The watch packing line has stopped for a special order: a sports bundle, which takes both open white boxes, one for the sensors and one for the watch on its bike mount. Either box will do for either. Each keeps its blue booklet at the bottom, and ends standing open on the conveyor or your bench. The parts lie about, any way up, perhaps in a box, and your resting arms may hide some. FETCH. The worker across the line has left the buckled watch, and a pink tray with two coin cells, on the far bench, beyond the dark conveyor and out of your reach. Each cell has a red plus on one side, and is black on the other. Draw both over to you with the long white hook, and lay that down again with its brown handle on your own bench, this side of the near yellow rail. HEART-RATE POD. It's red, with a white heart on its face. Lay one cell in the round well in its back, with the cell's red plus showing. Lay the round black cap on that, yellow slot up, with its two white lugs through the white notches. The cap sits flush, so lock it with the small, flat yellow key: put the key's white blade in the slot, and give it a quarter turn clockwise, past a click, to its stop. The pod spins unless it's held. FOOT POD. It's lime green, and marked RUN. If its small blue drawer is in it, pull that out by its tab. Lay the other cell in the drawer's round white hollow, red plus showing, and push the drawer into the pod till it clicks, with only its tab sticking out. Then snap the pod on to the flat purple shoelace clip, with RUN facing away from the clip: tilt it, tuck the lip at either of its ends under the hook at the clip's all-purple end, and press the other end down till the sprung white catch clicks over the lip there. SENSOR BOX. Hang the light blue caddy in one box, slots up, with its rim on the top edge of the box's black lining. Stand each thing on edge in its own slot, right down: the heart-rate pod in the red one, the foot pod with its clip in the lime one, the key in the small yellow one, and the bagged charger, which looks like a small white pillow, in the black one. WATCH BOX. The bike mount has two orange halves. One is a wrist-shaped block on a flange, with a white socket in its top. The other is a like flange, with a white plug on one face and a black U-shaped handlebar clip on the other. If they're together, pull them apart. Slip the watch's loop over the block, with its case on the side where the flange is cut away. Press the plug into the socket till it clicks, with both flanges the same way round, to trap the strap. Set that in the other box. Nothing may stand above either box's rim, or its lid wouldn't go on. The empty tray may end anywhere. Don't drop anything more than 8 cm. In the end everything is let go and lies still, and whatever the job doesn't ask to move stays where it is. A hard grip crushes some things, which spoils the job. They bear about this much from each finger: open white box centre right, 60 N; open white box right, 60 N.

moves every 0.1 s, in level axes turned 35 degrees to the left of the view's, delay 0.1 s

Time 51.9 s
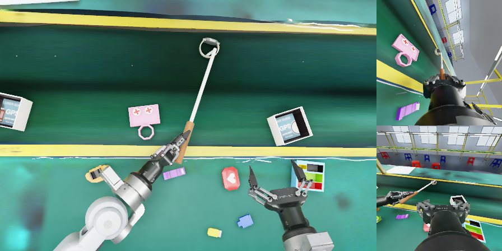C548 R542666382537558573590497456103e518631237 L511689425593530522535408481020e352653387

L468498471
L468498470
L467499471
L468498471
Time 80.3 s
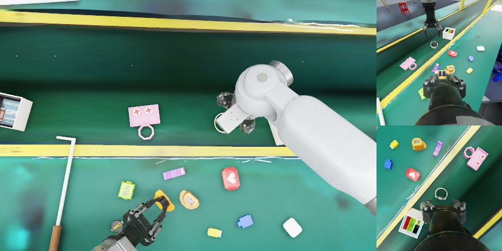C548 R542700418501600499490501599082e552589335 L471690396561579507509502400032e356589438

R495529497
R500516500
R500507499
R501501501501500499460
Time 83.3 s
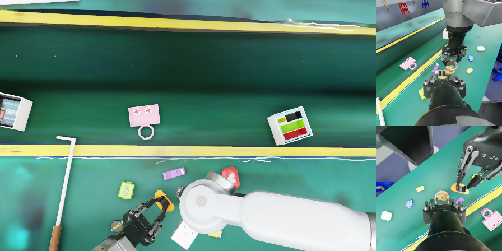C548 R486699384495600492463506593061e553591333 L471690396561579507509502400032e356589438

R501509503498491496490
R500512502
R501512500e497499505
R499507500e498496505
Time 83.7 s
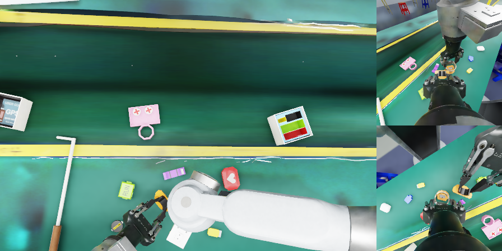C548 R486703384501599489455510589061e549590339 L471690396561579507509502400032e356589438

R501504501
R500505501
R499507501
R499508500
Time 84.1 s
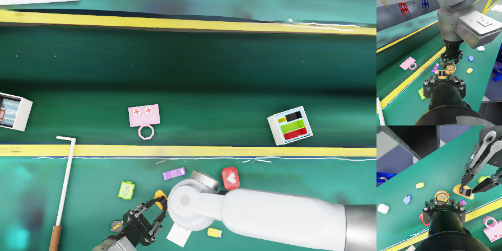C548 R486706384501599489455510589061e549590340 L471690396561579507509502400032e356589438

R499508500
R499505500
hold
hold
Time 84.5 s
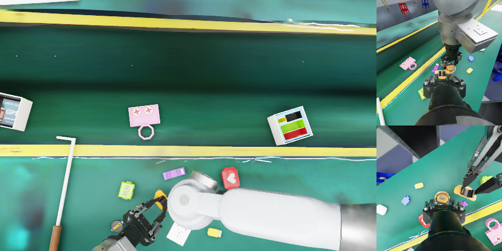C548 R486708384501599489455510589061e548592341 L471690396561579507509502400032e356589438

hold
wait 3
R500500501500500500514
R500500501500500500512
R500499500500501500510
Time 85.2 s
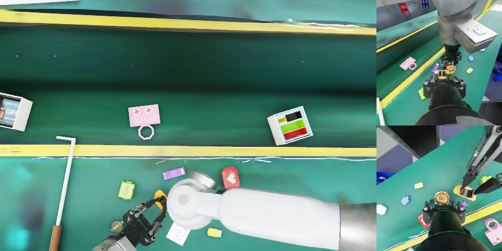C548 R486708385501599489454510588066e548592341 L471690396561579507509502400032e356589438

hold
hold
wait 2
R503485497500501501500
R507469495500501502500
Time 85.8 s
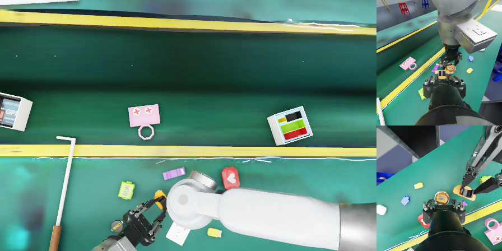C548 R486707384500599489455510589072e549591339 L471690396561579507509502400032e356589438

R521465483500503505500
R531469469499506509500
R540481459499508510500 L506502491498497508490
R541490459499508510500 L512505482496493517490
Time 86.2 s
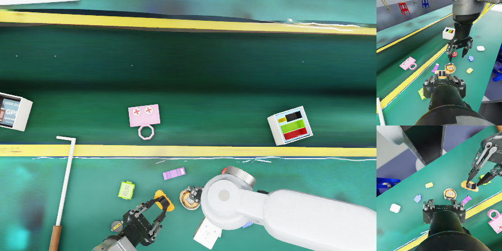C548 R495695375490599488459507591072e557584322 L471690396559581507510501401032e360589439

R540497455498509511500 L520500478496494517490
R541499456499509511500 L520501481497494517490
R542500456498509510500 L520502484497493517490
R543500457498509510500 L522502484497493517490
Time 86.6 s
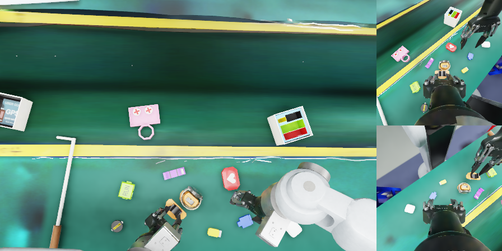C548 R511693357473595488469503595072e563582291 L475693386533594505521498402032e386593443

R545501457498509510500 L515501495499496509490e543492496
R546501456498510510500 L510499504e515489499
R545505457498510510500 L500500504
R545509457498510510500
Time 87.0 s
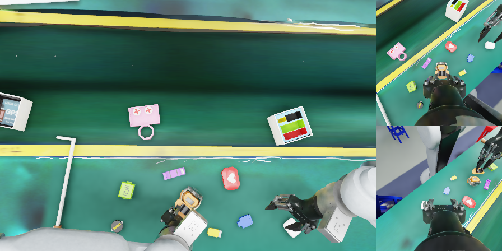C548 R527692340456589490479501598072e560581270 L480693383522597505526499403032e402591442

R543519457498509509500
R542527459498509509500
R525519474498506505500 Le505492500
R512508490498503500500e499506499 Le505492500
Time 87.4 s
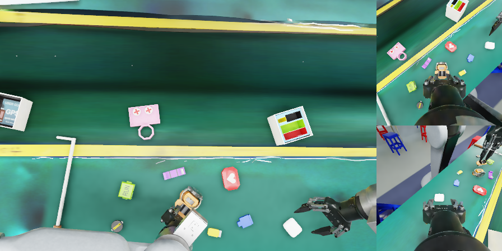C548 R542699324443582494490500600072e558583263 L480693383522597505526499403032e402591442

hold
hold
hold
hold
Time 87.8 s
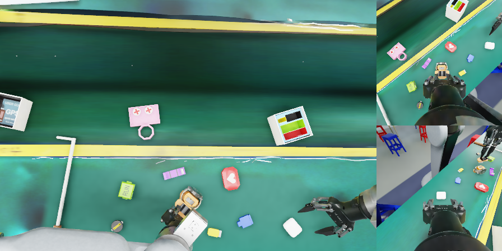C548 R544700324443582494491501600072e557584262 L480693383522597505526499403032e403589442

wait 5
L507502502
L513503503
L515503505
L513503504
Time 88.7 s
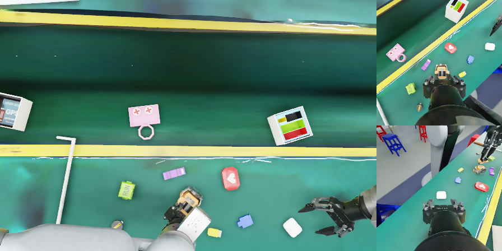C548 R544700323443582494491501600072e557584262 L483694383522597505526499403032e405589441

L508502503501500500490e511493498
L503504502e509493499
L501506503
L500505502
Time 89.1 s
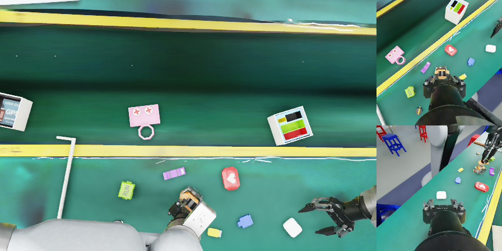C548 R544700323443582494491501600072e557584262 L485695384522597505525500403032e409587441

L500505500
L500506500
L499507500e505497499
L500506500e505495499
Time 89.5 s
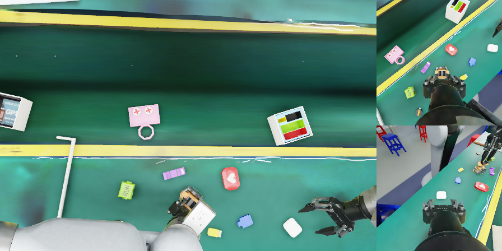C548 R544700323443582494491501600072e557584262 L485697384522597505525500403032e409588440

L500503502
L500502502
L501501502
hold
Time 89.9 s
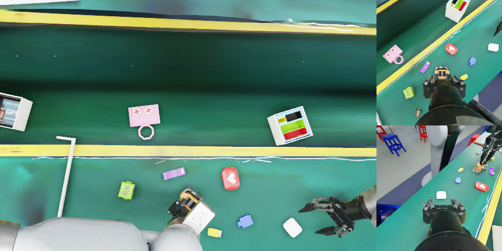C548 R544700323443582494491501600072e557584262 L485698384522597505525500403032e410587440

hold
L500503501
L500506501
L499507500
L499507500
L500508499
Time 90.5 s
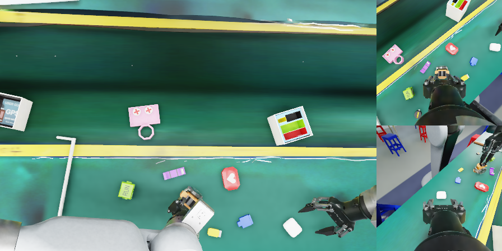C548 R544700323443582494491501600072e557584262 L486699384522597506525500403032e410587440

L499508500
L499505499e503498499
L498503499e503497499
L498503500
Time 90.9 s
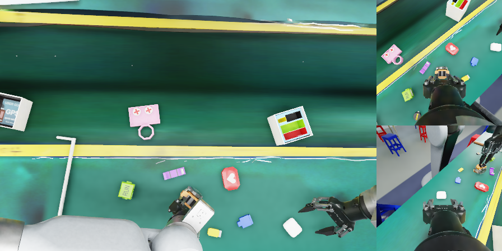C548 R544700323443582494491501600072e557584262 L486701384523597506525500403032e411588440

L498503500
L498503500
L498503500
L498503500
L498503500
L498503500
L498503500
L498503500
L498503500
L498503500
L498497500
L498491500
L499486500
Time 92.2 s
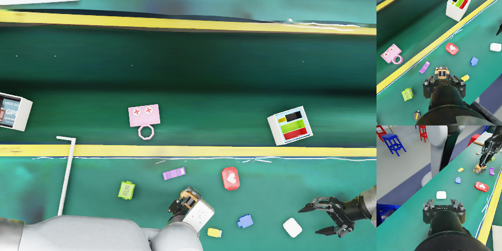C548 R544700323443582494491501600072e557584262 L486700384522597505526500403032e411587440

L500483500
L500489500
L501496501
hold
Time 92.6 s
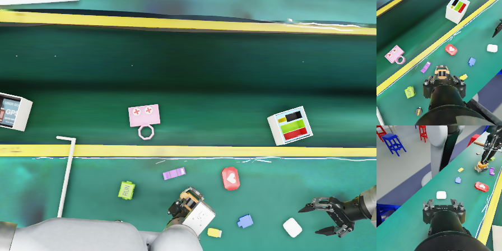C548 R544700323443582494491501600072e557584262 L485696384522597506526500403032e409584441

hold
L489485521500491500490
L478471542500481500490
L476464552501477499490
L475465548500478499490
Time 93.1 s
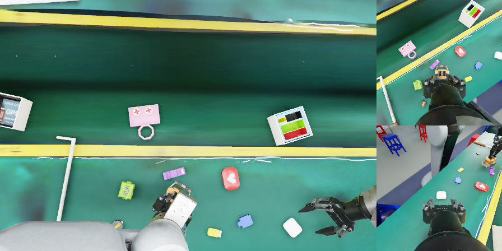C548 R544700323443582494491501600072e557584262 L479689396520598509543500410032e399580443

L473472551500478499490e442498502
L472479554500476499490e443505498
L469491553499474500490
L470496556500474500490
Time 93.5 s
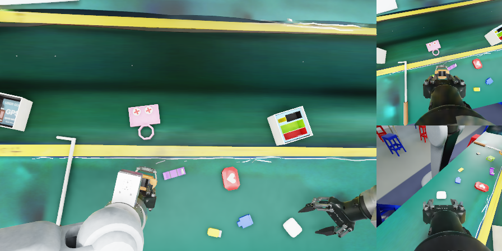C548 R544700323443582494491501600072e557584262 L467679417516598515571499430032e376577443

L470498560501474500490
L469499561501474500490e463510491
L469499560500473500490e467512490
L468500559500473500490
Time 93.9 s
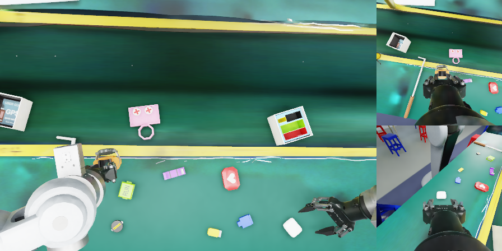C548 R544700323443582494491501600072e557584262 L454678441509597520592500461032e360578440

L469500560501473500490
L467500560500473500490
L467500561500473500490e486510494
L466500562500473500490e491513496
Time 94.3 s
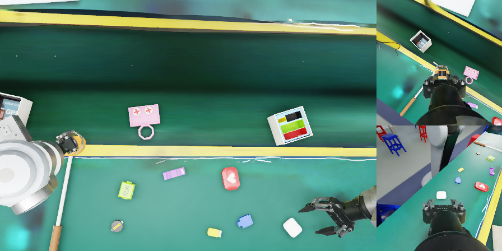C548 R544700323443582494491501600072e557584262 L441678465501598522600500498032e353580437

L467501560500473500490
L466501561500472500490
L466504560500473500490
L465507561501473500490e510519503
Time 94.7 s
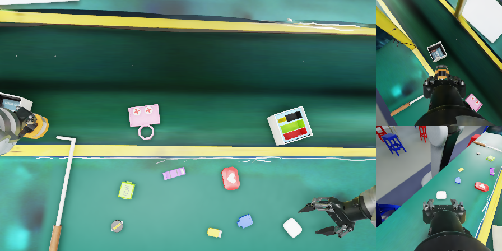C548 R544700323443582494491501600072e557584262 L428679489493598521593499536032e352584437

L465509560500473500490e516524504
L466510558499472500490
L478505536500483500490
L490501512500494500490e504507500
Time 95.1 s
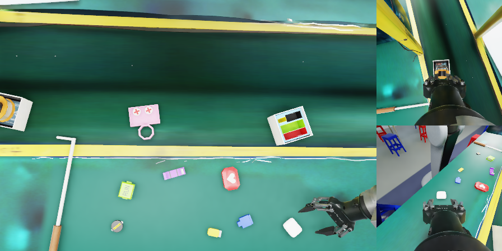C548 R544700323443582494491501600072e557584262 L416682511486598517575499566032e358590439

L499501500e500506499
hold
hold
hold
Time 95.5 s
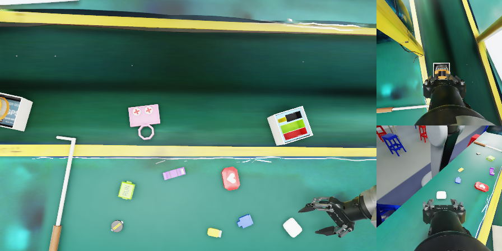C548 R544700323443582494491501600072e557584262 L414682513486598517573499568032e359591439

L500506500
L500510500
L499513500
L499513501e502516498
L499513500e502518497
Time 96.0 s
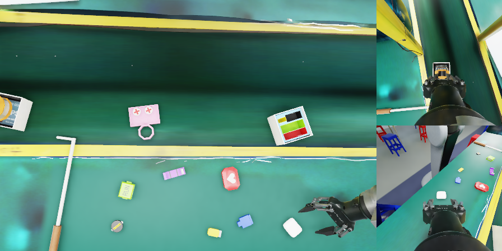C548 R544700323443582494491501600072e557584262 L414685513486598517573499568032e360593439

L501513498
L500514500
L500517501
L499517500e503516497
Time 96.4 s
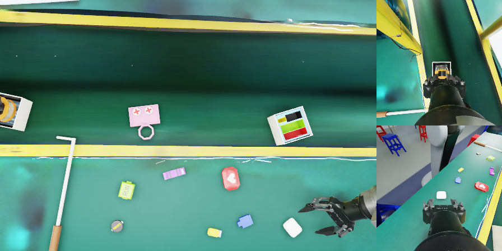C548 R544700323443582494491501600072e557584262 L415691513486598516573499568032e361598438

L498515500e503517496
L500513499
L500506500
L500505500
